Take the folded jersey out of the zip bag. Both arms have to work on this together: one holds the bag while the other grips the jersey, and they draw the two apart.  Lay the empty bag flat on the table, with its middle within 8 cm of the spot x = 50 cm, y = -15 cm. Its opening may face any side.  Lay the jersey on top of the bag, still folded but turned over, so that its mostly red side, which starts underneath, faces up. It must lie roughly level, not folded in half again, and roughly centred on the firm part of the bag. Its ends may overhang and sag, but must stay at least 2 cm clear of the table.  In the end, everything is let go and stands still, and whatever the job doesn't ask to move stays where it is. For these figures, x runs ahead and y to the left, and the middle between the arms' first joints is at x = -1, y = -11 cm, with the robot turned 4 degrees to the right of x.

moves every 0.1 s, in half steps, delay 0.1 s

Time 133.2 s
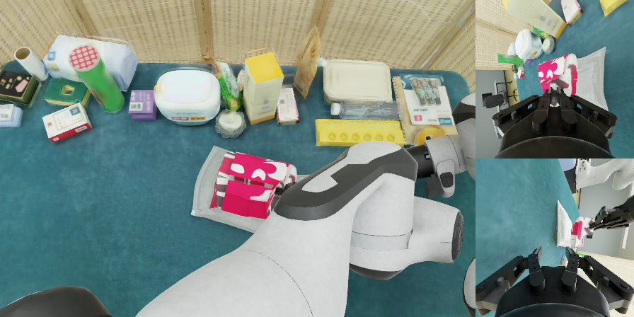C570 R568703311411544488456410494053e584594240 L522680296442574535570567475012e470572222

R442520503500496504500 L490504499490502475490
R444520503500498504500 L490502499490502477490
R449520504500498504500 L488500501494502481490
R462514503 L492502499495500486490
R470512501500500502500 L496504498495500488490
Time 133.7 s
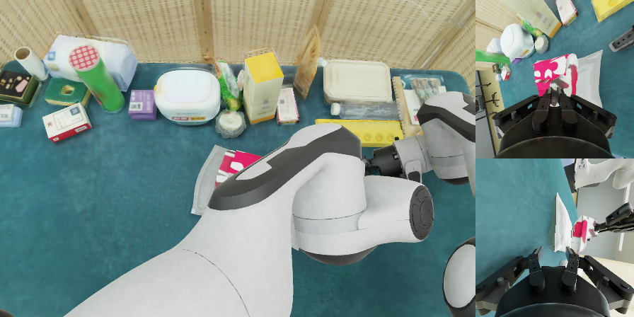C570 R554706311410541484460409494053e581595243 L520681296457585530581551471012e462566219

R476510502 L496502500495502490490
R480510500500500502500 L496500500497502492490
R484508503 L496502498499500494490
R486508501 L498500498499500494490
R486508503502500502500 L498500498499502494490
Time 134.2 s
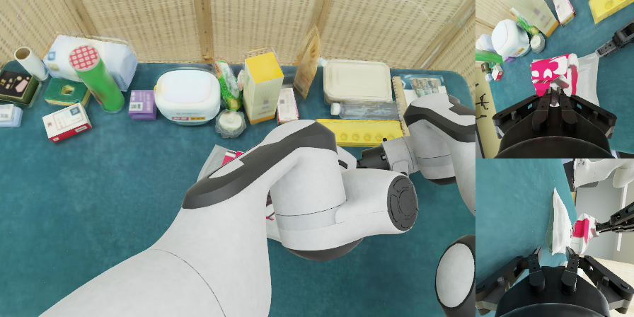C570 R549708311410540484461408494053e579596244 L519681296463589528584545470011e459564218

R490506501
R490506499
R490506499
R490504499
R496504500
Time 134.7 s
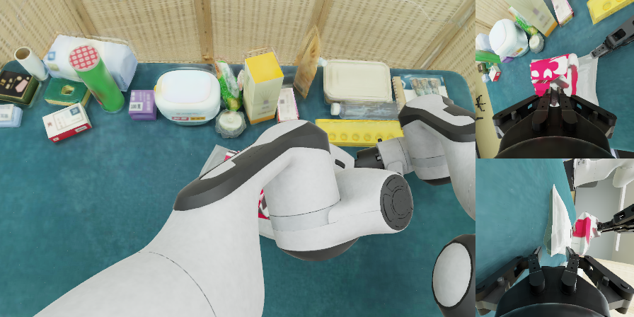C570 R546709311409539484462408494053e579596244 L519681296464589528585543469011e458564218

hold
hold
hold
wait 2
R492504501500498500500
R486506505500496500500
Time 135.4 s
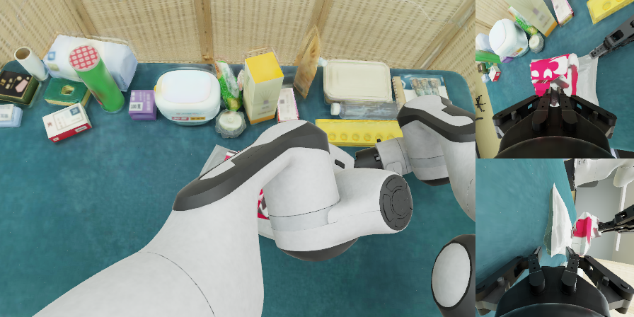C570 R546709311409539484462408493053e578596244 L519681296465589528585543469011e458564218

R486506505
R494504503
R502500500500500500460
R502500500500500500460
R500500500500500500460
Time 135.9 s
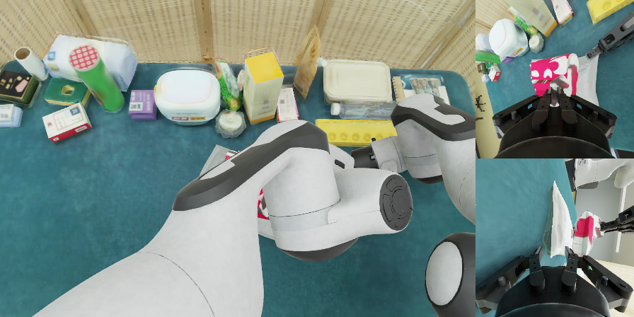C570 R544710312410539483462408493042e577597245 L519681296465589528585543469011e458564218

R500500500500500500460
R500500500500500500460
R500500500500500500460
R500500500500500500460
hold
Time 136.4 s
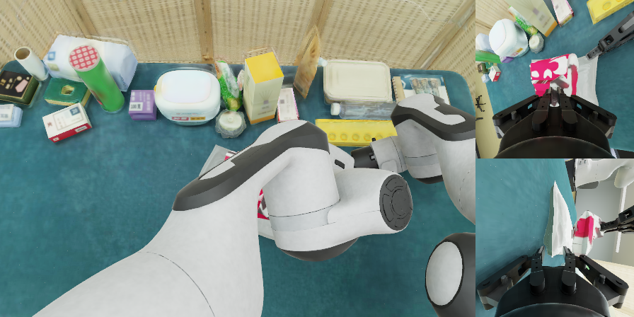C570 R544710312409539483462408493040e577597245 L519681296465589528585543469011e458564218

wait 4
R500502500
hold
R500504500
R492504501
R486502505
R477502508
R473502510
R481502508
R485502507
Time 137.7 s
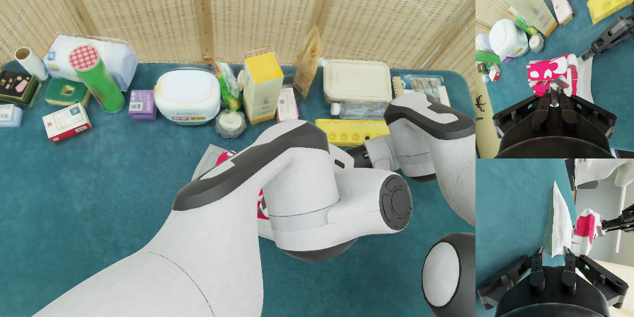C570 R539710313410539482462408493040e576597245 L519681296465589528585543469011e458564218

R487502507
R483502509
R483502507
R487502507
R487502507
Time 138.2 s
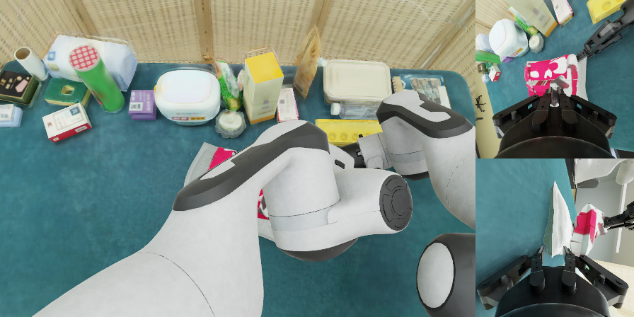C570 R536710314410539483462408493040e575597246 L519681296465589528585543469011e458564218

R490502505
R494502503
hold
hold
hold
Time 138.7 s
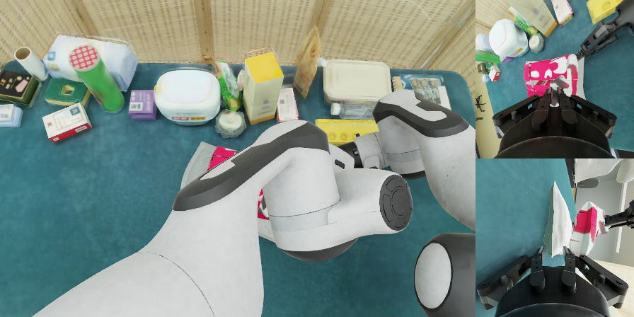C570 R535710315409539483462408493040e574597246 L519681296465589528585543469011e458564218

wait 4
R500500502500500500514 L502500500500500502490
R500498502500500500513 L502500500501500506490
R508492503500500500513 L504500500503500508490
R516486503500500500507 L504500500503498508490
R534478505 L504500500503500508490
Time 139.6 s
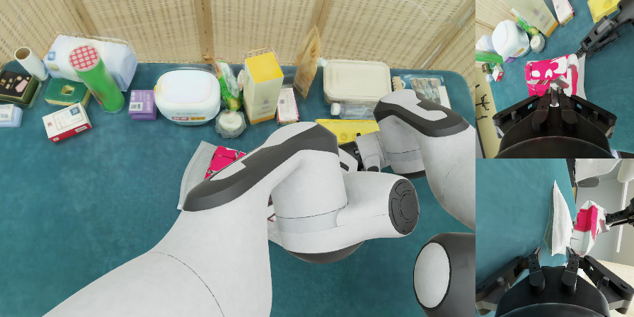C570 R536709316410539484461408492053e575597246 L519681295461587529583547470011e460565218

R548476506 L502498502503500508490
R558476501 L508500501506500519490
R561478495 L512498499510500529490
R563480489498502498500 L518500498513500533490
R565480488500504496500 L518500498511500529490
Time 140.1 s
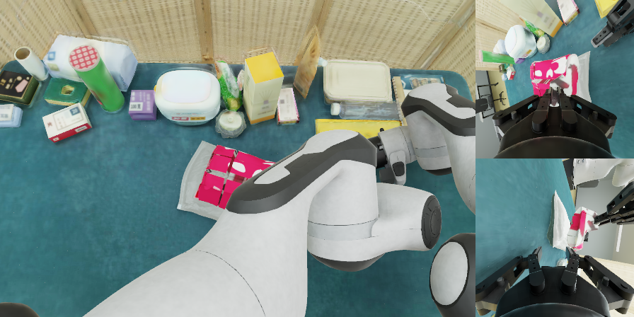C570 R553704316410541485460409493053e580596243 L522681294443575535570566474011e468570221

R547482488 L508498503508500519490
R546482484500504498500 L506498505506498519490
R554488483498506498500 L506500501506500521490
R566484480500506496500 L512502497508500523490
R568480480500506498500 L516504497510500521490
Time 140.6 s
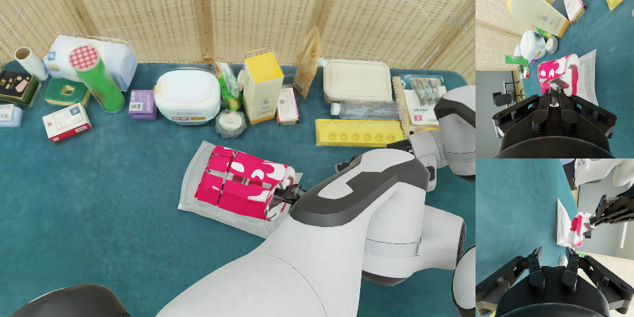C570 R569700313411544490457410495053e584593240 L524681294431560540557579478011e478578223

R562484479500506496500 L510500501510500523490
R556486481500506496500 L510500501508500523490
R560484477500506496500 L510504499508500523490
R562484477500508496500 L512502499508498523490
R558486479500508496500 L512502501508500521490
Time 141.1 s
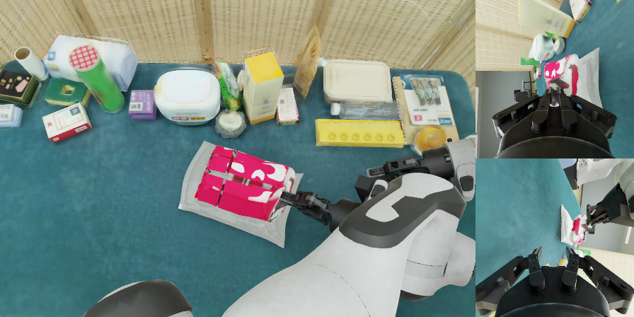C570 R585697309412548497452412498053e589590236 L526682293420542544540591485011e488588223

R558486477500506496500 L512504501506500521490
R556488477498506496500 L510504501506500521490
R556488479498506496500 L508502501506498521490
R540490483 L508504501505500514490
R529490489500502498500 L506502501505500510490
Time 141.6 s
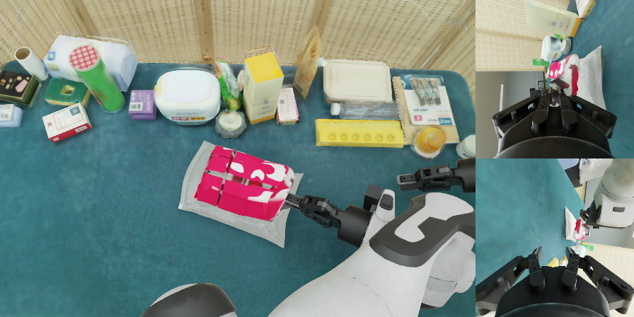C570 R598695305414551501449414501053e592589233 L528683292415527545526596490011e495597222

R525492490 L504500502503500510490
R527492488500504498500 L504502500503500512490
R523492488 L504504500503500508490
R515494491500502500500 L504500500503500506490
R511496491 L502498502501500506490
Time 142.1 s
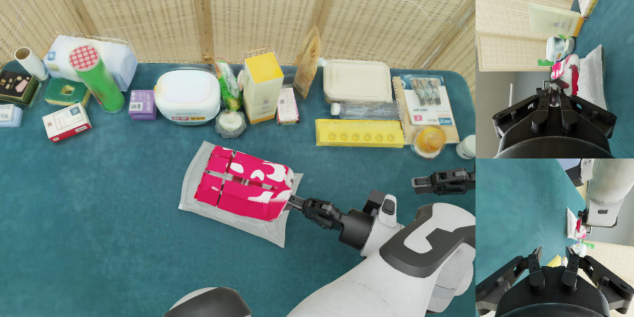C570 R604694303415552504448415502053e594588231 L529683292413519546518598493011e499603221

R513496493498502498500 L502500502501500506490
R515494491 L502504500501500506490
R513494493 L502502502
R509494493 L502500502502500504490
R505496494
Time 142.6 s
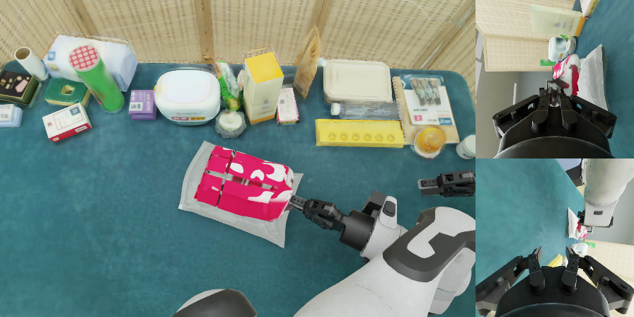C570 R607694302416553505447415503053e594588231 L530683292413516547515599494011e500605221

hold
hold
hold
hold
hold
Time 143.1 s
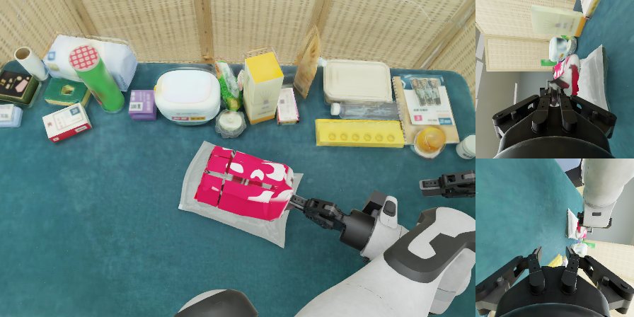C570 R608693301415553504447415503053e595588231 L530683292413515547514599494011e500606221

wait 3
L500500500500500500532
L500502500500500500532
L500502500500500500531
L500502500500500500522
L500502500500500500514
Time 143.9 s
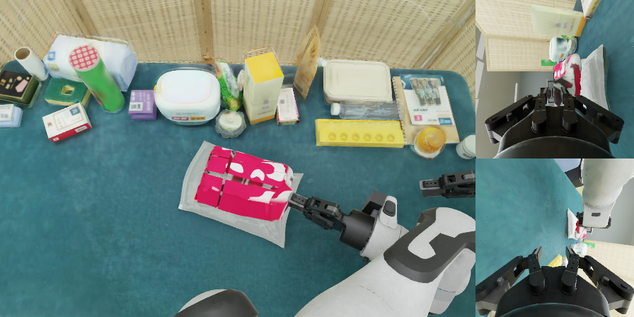C570 R607693301415553504447415503053e595588230 L530683292413515547514599494037e501606221

L500500500500500500505
hold
hold
hold
hold
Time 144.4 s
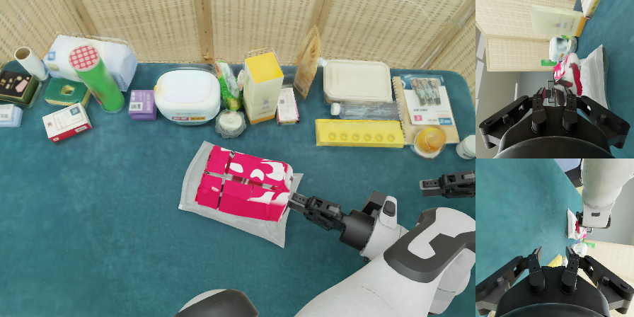C570 R607693301415553504447415503053e595588230 L530683292413515547514599494042e501606221

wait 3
L502502498
L504504498
L513506493
L519506490
L532504481
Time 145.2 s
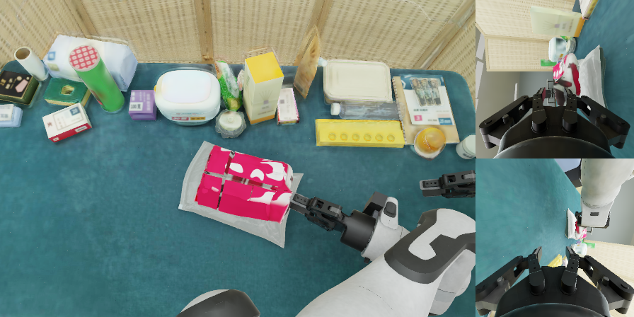C570 R607693301415553504447415503053e595588230 L532684291413515547514599494042e502609220

L540502477
L551494472
L555488471
L534490481
L527478484
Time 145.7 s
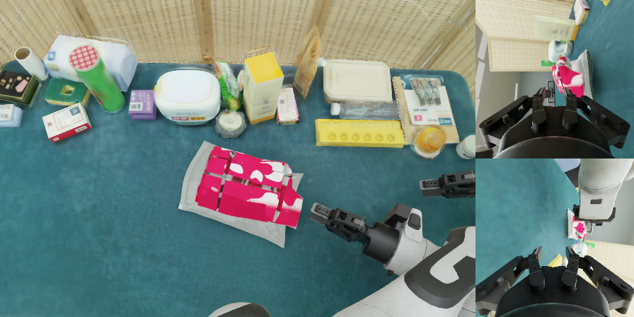C570 R607693301415553504447415503053e595588230 L543683285413515547514599494042e506616216

L527464486
L534446483
L528442482
L508470495
L500490504
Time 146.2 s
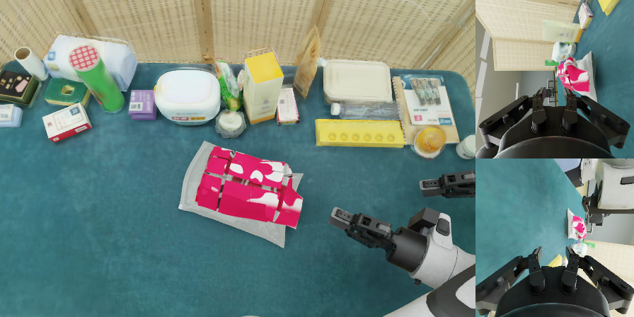C570 R607693301415553504447415503053e595588230 L549672282413515547514599494042e508618213

L498502502
hold
hold
hold
hold
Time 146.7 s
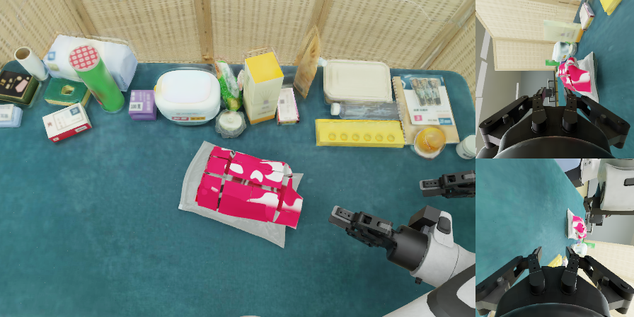C570 R607693301415553504447415503053e595588230 L549673282413515547514599494042e508618213

hold
hold
hold
hold
hold
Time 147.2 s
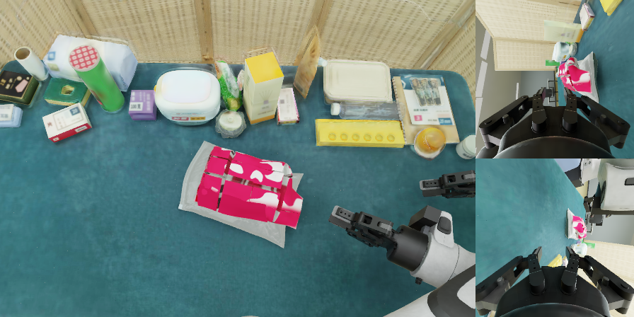C570 R607693301415553504447415503053e595588230 L549673282413515547514599494042e508618213

hold
hold
hold
hold
hold
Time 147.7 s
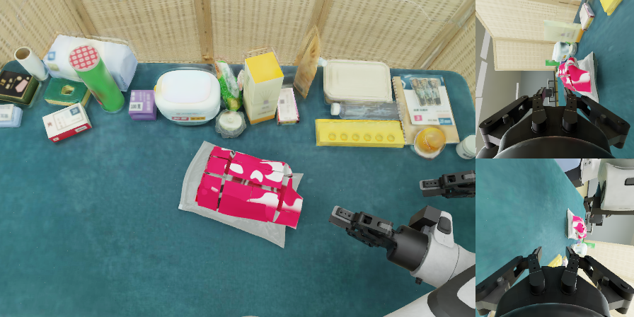C570 R607693301415553504447415503053e595588230 L549673282413515547514599494042e508618213

done
